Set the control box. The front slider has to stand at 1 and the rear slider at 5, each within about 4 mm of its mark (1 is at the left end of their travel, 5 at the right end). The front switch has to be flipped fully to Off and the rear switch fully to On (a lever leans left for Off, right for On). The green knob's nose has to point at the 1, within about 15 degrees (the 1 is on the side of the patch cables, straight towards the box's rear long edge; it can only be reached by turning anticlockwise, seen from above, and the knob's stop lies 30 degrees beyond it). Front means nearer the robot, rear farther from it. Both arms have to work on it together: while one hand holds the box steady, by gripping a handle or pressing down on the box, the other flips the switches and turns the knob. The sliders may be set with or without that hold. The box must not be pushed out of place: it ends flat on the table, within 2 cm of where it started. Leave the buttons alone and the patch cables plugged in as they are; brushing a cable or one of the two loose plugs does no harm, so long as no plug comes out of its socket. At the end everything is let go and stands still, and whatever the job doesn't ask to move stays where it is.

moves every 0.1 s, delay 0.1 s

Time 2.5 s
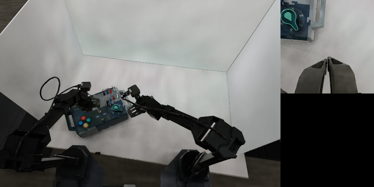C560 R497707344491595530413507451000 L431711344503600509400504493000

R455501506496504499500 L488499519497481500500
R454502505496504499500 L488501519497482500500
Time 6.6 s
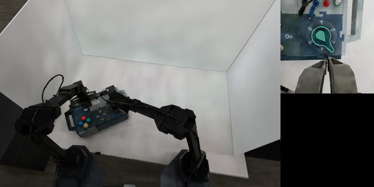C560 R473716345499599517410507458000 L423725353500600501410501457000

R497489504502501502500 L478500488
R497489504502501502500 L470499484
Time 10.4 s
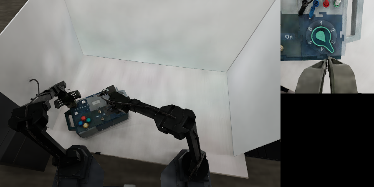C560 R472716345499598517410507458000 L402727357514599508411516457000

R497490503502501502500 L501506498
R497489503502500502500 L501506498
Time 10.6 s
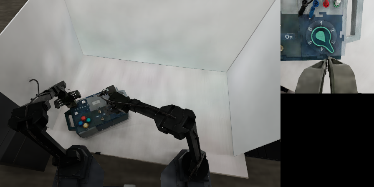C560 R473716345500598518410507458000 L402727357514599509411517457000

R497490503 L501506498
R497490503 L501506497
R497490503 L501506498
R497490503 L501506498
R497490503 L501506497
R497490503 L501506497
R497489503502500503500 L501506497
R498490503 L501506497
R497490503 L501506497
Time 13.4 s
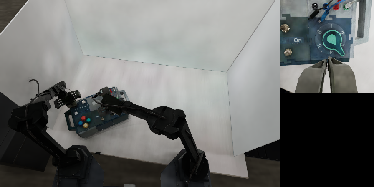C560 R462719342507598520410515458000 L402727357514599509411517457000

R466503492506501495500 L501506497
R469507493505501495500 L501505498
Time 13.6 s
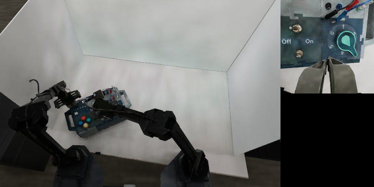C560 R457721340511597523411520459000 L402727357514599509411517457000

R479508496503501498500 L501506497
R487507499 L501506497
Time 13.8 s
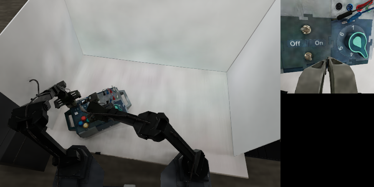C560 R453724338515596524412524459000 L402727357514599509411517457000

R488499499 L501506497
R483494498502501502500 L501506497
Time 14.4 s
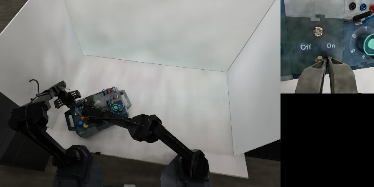C560 R449726338517596524412526461000 L402727357514599509411517457000

R490481500500499507500 L502506497
R490472506498499511500 L501505497
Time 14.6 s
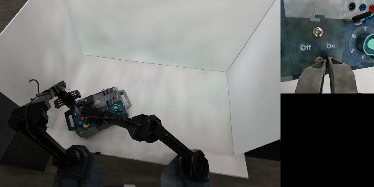C560 R449726338517596524412525461000 L402727357514599509411517457000

R480471511494499516500 L501506497
R470471513491499520500 L501506497
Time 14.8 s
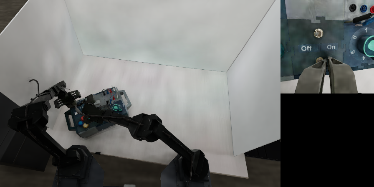C560 R447725339512597520411519459000 L402727357514599509411517457000

R463476515489500522500 L501505497
R461482515488500522500 L502506497
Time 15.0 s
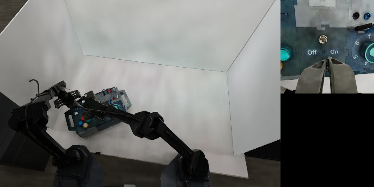C560 R441722341499599513410505457000 L402727357514599509411517457000

R470491517488500520500 L502506497
R479494520489500518500 L501506497
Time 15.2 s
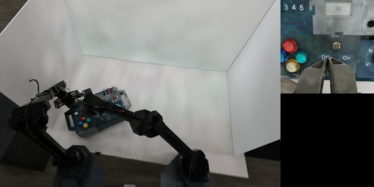C560 R436723342488599505410492456000 L402727357514599509411517457000

R491499517492501513500 L501505497
R498502512495501508500 L502506496
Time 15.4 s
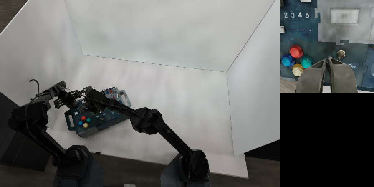C560 R434724346481598499411482457000 L402727357514599509411517457000

R505496509498501505500 L502506496
R510490507500500503500 L501506497
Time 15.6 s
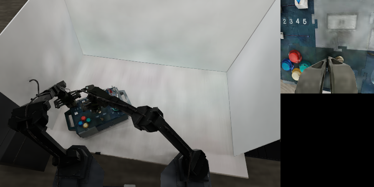C560 R434726346478598497412479458000 L402727357514599509411517457000

R514485511 L502506496
R517483515 L502506497
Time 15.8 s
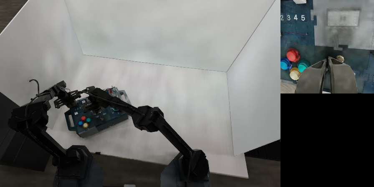C560 R436727346478598496412479457000 L402727357514599509411517457000

R512483514502501502500 L501506497
R509483514502502502500 L501505497
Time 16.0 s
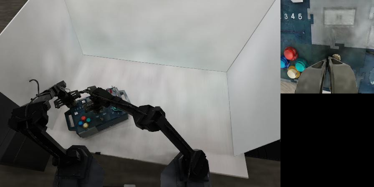C560 R437727346477597496413478457000 L402727357514599509411517457000

R505474511503499500500 L501506497
R501464507505495499500 L501506497
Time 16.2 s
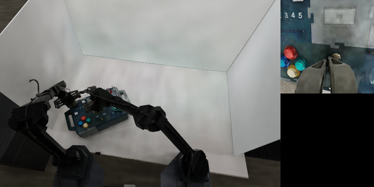C560 R437726345478597496413478456000 L402727357514599509411517457000

R514459505507490496540 L501506497
R523457502507486495540 L501505497
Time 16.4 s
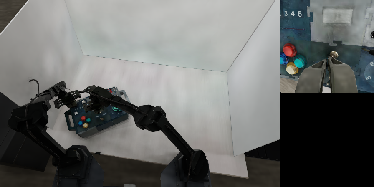C560 R438723345482598496415483451009 L402727357514599509411517457000

R535463508507486494540 L502505497
R541469517505489494529 L501506497
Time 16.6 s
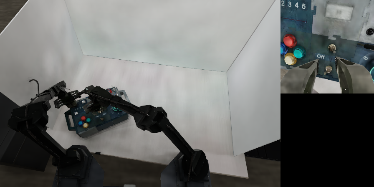C560 R444719345488599498420489442043 L402727357514599509411517457000

R537476518504491495515 L501506496
R537479518503491496506 L501506496
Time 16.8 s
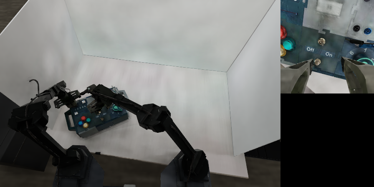C560 R450718347493600499423494436057 L402727357514599509411517457000

R536479517502491496500 L501505497
R534480517502492496500 L501506497
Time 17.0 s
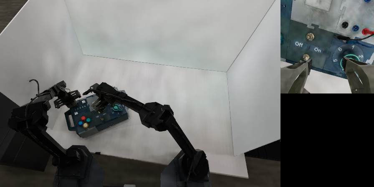C560 R456718349497600498427497431058 L402727357514599509411517457000

R529481516502494497500 L501506497
R520484511502491499500 L502506497
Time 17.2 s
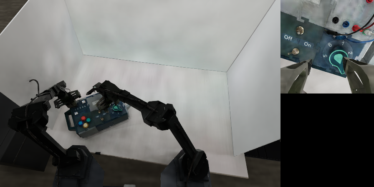C560 R462718352501600498430499428058 L402727357514599509411517457000

R513488508502488501500 L501506496
R507493506502490502500 L501506497
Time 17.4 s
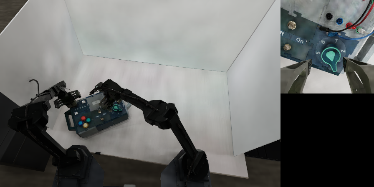C560 R464719352502600498436500423058 L402727357514599509411517457000

R503494505502493502500 L501506496
R502494504502496502500 L502506496
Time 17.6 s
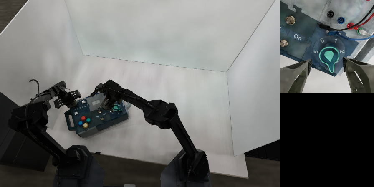C560 R465720353502600499440500420058 L402727357514599509411517457000

R501495504502497502500 L502506496
R502497504501497502500 L502506496
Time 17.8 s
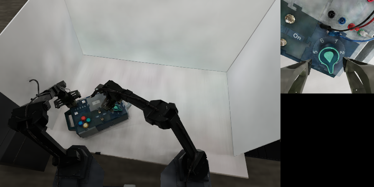C560 R465721353502600499442500418058 L402727357514599509411517457000

R499491504501498503500 L501506496
R498486505502500503500 L501506497
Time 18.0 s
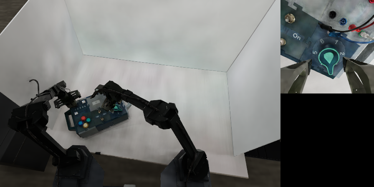C560 R465721353502600499444500417058 L402727357514599509411517457000

R499485505502501502500 L501506497
R499486505502501502500 L502506497
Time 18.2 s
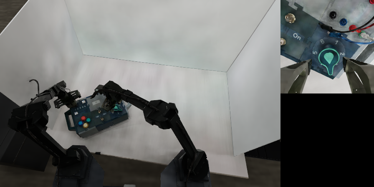C560 R465721353502600499444500417058 L402727357514599509411517457000

R498486504502500502500 L502506496
R498486504502501503500 L501506496
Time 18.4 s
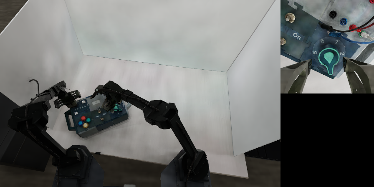C560 R465721353502600499444500417058 L402727357514599509411517457000

R498486505502501503500 L501506496
R499486505502501503500 L501505497
R499486504502501502500 L502506497
R499486504502501502500 L501506497
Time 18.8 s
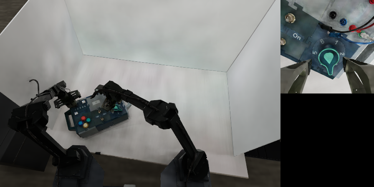C560 R465721353502600499444500417058 L402727357514599509411517457000

R499486504 L501506497
R498485505502501503500 L502506496
R499486504502501503500 L501506497
R499486505502501503500 L502505497
R499486504502501503500 L502506496
R499486504 L501506497
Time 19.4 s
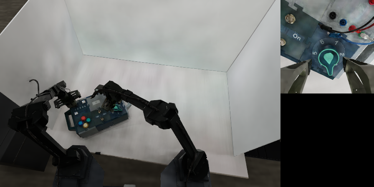C560 R465721353501600500444500417058 L402727357514599509411517457000

R500486504 L501506496
R500486503 L502506496
R500486503 L501506497
R499485504 L501505497
R500486504 L502506496
R500486504 L501506496
R499486503 L501506496
R500486503 L502506496
R500486503 L501505497
R500486504 L502505497
R500485504 L502506497
R499485504 L501506496
R500491503501501501500 L501505497
R501498501 L501505497
R501501501500501501500 L502506497
R502505501 L501505497
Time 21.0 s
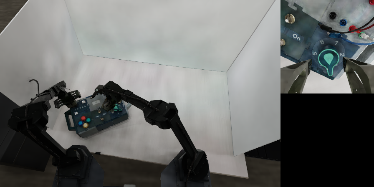C560 R465722353501600500444500417058 L402727357514599509411517457000

R503507501 L501505497
R501504502 L502506496
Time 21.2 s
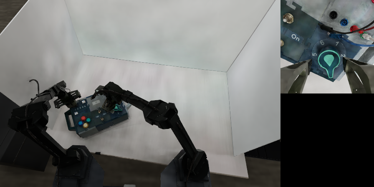C560 R465724353501600499444500417058 L402727357514599509411517457000

R501501502 L502506496
R499494502501501501500 L502506496
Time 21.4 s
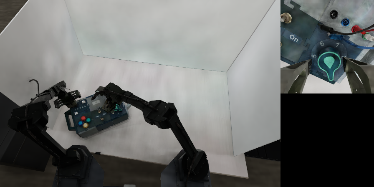C560 R465725353501600499444500417058 L402727357514599509411517457000

R499490503502500502500 L502505497
R498489504502501502460 L501506496
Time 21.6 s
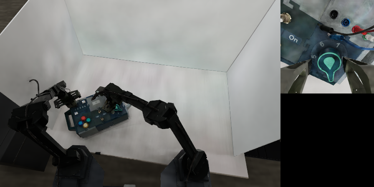C560 R465726353501600500444500417058 L402727357514599509411517457000

R499489504501501502460 L501505497
R499489503501501502460 L501506496
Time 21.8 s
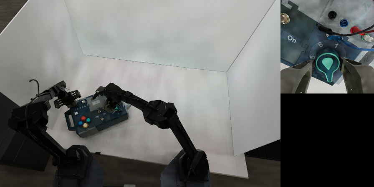C560 R465726354501600500444501417042 L402727357514599509411517457000

R498489501501500502460 L502506496
R498488502501501502460 L501506496
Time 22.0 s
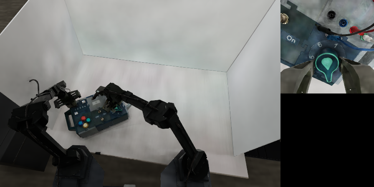C560 R465726354501600500444501417042 L402727357514599509411517457000

R498488502501501502460 L502506496
R498488502501492502490 L501506496
R498488502501482502490 L501505497
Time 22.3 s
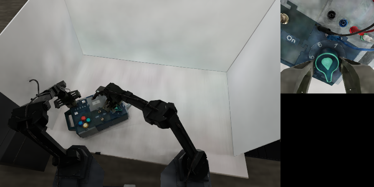C560 R465726354501600500446501416042 L402727357514599509411517457000

R498490501500466502490 L501506497
R497488501500454502490 L502506496
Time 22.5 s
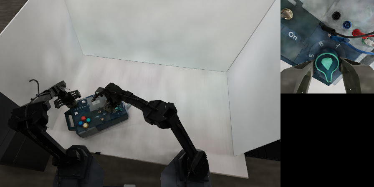C560 R465726354501600501464501407042 L402727357514599509411517457000

R497489501500445502490 L502506496
R497489500500441502490 L501505497
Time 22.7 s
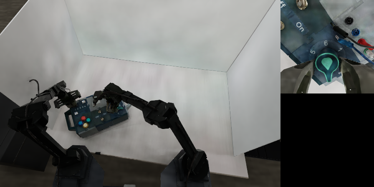C560 R465726354501600501498501400042 L402727357514599509411517457000

R498489501500441502490 L502505497
R498489500499441502490 L501506496
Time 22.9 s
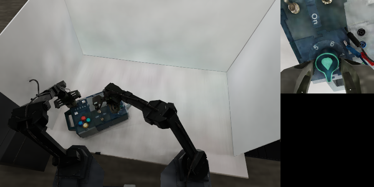C560 R464726353500600501537501407042 L402727357514599509411517457000

R498488501499441502490 L502506496
R498489500499440502490 L501505497
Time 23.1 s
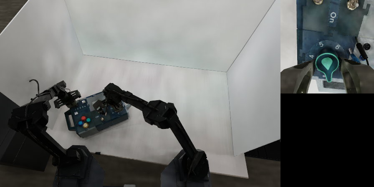C560 R464726353500600501569501428042 L402727357514599509411517457000

R498489500499440502490 L502505497
R499489499500441502490 L501505497
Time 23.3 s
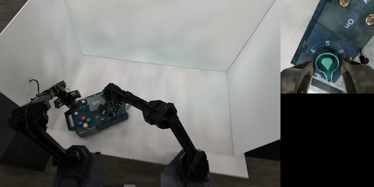C560 R464725353500600501592501461042 L402727357514599510411517457000

R499489500500445502490 L502506496
R499489500500448501490 L501506496
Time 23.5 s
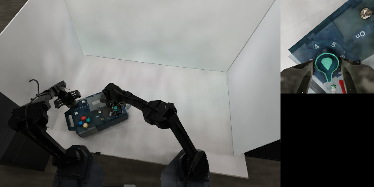C560 R464726353499600500600501497042 L402727357514599509411517457000

R500489500500461501490 L501506496
R500489500500473501490 L501506496
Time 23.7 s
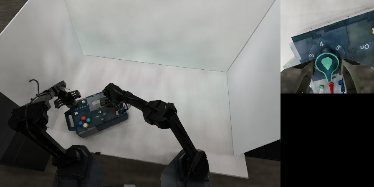C560 R464726353499600500597501525042 L402727357514599509411517457000

R500489500501486501490 L502505497
R500489500501495501490 L501506496
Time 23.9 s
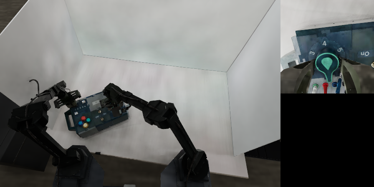C560 R464726352499600500594501535042 L402727357514599509411517457000

R500489500501499501517 L501506496
R500488501501500502517 L502505497
